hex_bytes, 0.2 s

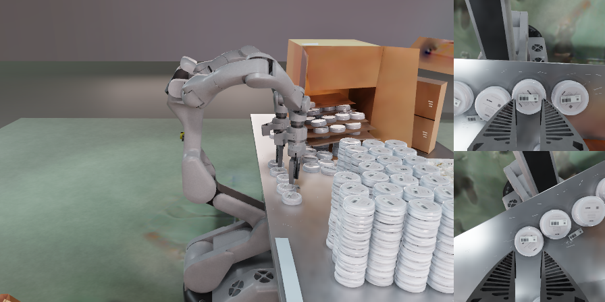R 294 696 1556, 1 100 0, 46 0 89, 52. L 267 739 1855, 0 100 0, -3 0 100, 52. Base. Camera 809, 0 34 94, 100 0 0

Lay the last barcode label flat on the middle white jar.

7FF80A7EF7FF7FB7F98D28008008008008008008D5800800800
